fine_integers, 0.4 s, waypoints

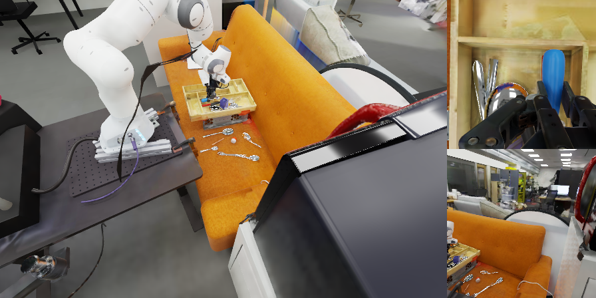R 458 298 174, -34 7 -94, 17 99 1, 21. Camera 78 -663 1038, 27 52 -81, 89 -46 0
45814,29832,17372,-2374,-27774,-539,2058

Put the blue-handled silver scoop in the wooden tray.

46331,29967,15877,-2271,-27853,-368,18
